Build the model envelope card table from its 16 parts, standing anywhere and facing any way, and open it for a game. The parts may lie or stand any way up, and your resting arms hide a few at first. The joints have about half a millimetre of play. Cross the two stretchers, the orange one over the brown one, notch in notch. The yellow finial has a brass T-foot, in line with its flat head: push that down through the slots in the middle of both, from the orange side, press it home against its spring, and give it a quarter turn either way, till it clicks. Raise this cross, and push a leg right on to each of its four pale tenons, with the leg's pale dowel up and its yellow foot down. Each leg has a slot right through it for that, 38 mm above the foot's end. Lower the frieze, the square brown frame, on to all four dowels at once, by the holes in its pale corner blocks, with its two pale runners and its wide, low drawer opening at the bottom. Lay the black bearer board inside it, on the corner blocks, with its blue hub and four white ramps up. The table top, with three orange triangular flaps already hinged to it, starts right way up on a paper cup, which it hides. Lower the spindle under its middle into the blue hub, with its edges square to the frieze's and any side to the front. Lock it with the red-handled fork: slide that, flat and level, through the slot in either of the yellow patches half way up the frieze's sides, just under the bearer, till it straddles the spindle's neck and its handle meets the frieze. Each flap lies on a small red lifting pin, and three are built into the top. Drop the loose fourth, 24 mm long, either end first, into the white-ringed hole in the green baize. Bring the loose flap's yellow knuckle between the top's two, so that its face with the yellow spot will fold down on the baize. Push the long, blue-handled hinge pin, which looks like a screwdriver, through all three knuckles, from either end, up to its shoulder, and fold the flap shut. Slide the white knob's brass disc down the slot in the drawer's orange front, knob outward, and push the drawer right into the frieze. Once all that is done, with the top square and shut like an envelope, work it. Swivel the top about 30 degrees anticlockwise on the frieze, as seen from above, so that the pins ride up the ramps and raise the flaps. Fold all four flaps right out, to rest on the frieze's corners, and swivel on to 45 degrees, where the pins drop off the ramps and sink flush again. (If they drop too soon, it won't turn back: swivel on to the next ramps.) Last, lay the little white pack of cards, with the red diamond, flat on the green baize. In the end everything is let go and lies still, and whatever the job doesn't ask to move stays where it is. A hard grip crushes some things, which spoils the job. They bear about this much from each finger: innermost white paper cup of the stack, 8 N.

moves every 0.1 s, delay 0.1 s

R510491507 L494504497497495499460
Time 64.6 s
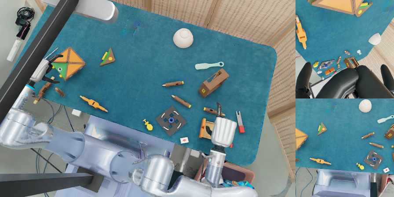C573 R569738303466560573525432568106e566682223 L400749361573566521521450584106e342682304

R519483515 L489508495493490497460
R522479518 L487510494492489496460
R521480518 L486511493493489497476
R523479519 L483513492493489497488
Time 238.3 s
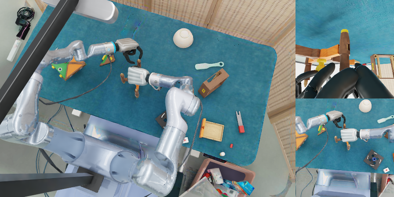C573 R489776364500598518400499502015e532687303 L487780386551566445574500567032e404693345

L503505496499500499500
L503505497
L503506496
L502505496
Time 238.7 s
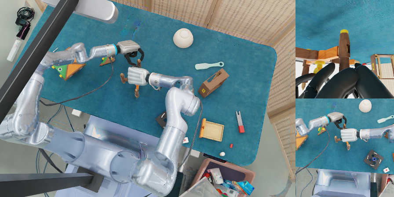C573 R489776364500598518400499502015e532687303 L489782385551566444574500567032e404695344

L503504497
L503505496
L502504497
L500502499
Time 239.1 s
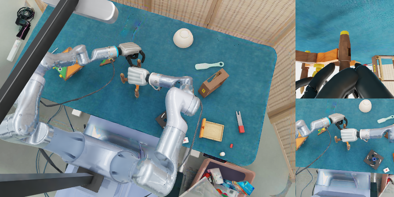C573 R489776364500598518400499502015e532687303 L490783383551565444574500567032e405696344

hold
hold
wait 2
L500500500499500500465
L500500500499500500465
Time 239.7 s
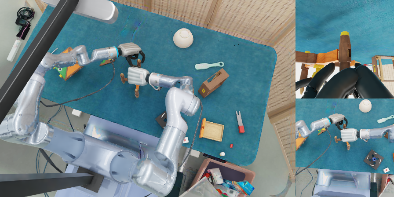C573 R489776364500598518400499502015e532687303 L490783383552565444573500568015e405697344

L500500500500501500489
L500500500500500500488
L500500500500500500488
hold
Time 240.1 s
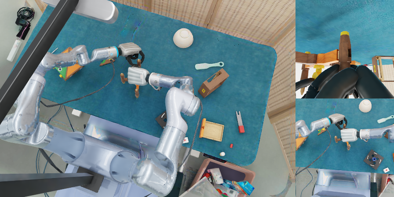C573 R489776364500598518400499502015e532687303 L490783383551565444574500567016e405697344

hold
hold
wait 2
L500500498
L500500497
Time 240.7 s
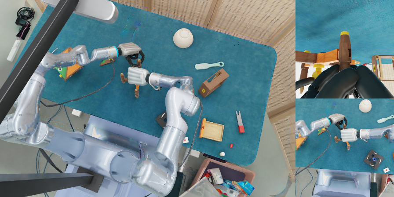C573 R489776364500598518400499502015e532687303 L490783383551565444574500567016e405697344

L500500497
L500500498
hold
hold
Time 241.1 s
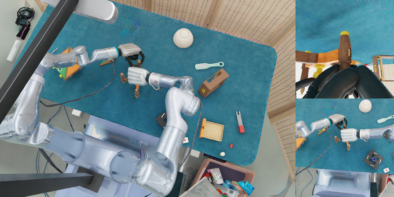C573 R489776364500598518400499502015e532687303 L490783382551565444574500567016e404697344

hold
hold
L500500499500500500522
L500500499500500500522
L500500499500500500515
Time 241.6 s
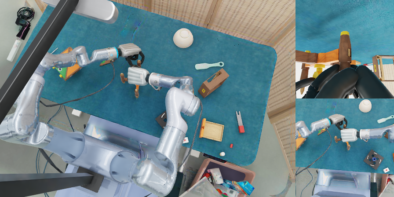C573 R489776364500598518400499502015e532687303 L490783382551565444574500567026e404697344

L500500501500500500505
hold
hold
hold
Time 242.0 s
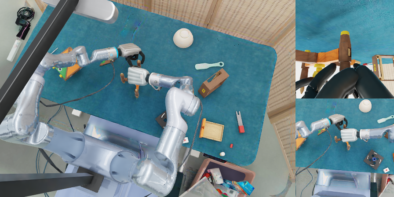C573 R489776364500598518400499502015e532687303 L490783382551565444574500568028e404696344

hold
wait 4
L493492507
L487484514
L479479519
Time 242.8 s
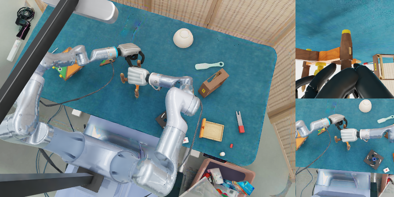C573 R489776364500598518400499502015e532687303 L488780384552564443574501568028e403694345

L475478516
L475480513
R500500500500505500490 L472481510
R500501500500510500490 L469482507
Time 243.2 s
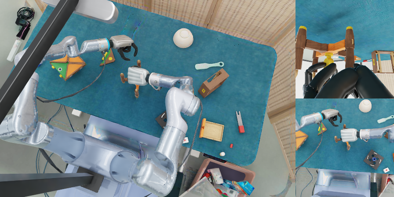C573 R489776364500598519400500505015e533686303 L478772389551564443574500567028e398686346

R499500498499511500490 L466481506
R499500498499507500490 L477488505
R499500499499508501490 L477488503
R499500500500510501490 L472486500
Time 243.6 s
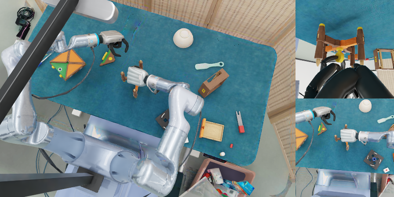C573 R489777364503598519402500517015e535682302 L468766390551564443574500567028e391679346

R499501498499511501490 L464483504
R499501498499507501490 L476489502
R499500498499508501490 L476489501
R501500499499510500490 L472486498
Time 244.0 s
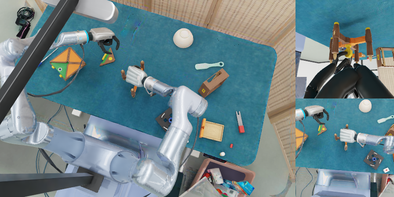C573 R489777364506598519404500529015e538681300 L458761390551564443574500567028e385674344

R499501497498512501490 L464484501
R499501498499508501490 L476489501
R498501497499508502490 L476490500
R499501499500509501490 L471487498
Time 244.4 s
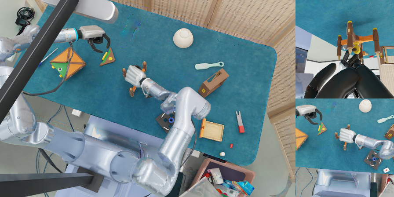C573 R490777365508598518409500542015e540682299 L447756390551564443574500567028e380669342

R496503497498511502490 L463485499
R496502497499507501490 L476490499
R495501498499507501490 L476490500
R496500499500509501490 L471487498
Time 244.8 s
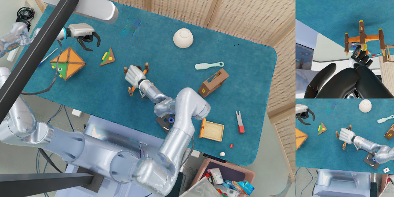C573 R490778364511598515415501553015e539683300 L437751389551564443574500567028e376666340

R495500499500511502490 L463485499
R495500498500507502490 L476490499
R495501499500506501490 L476490499
R497501500500509500490 L471487497
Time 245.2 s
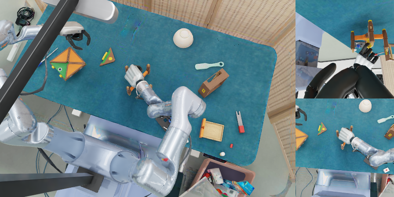C573 R490779364512598514423500564015e535685301 L426746388551564443574500567028e372664337

R496501499500510501490 L465487498
R495500499500506501490 L476491498
R496502499 L480493498
R497503500501501500490 L482492499
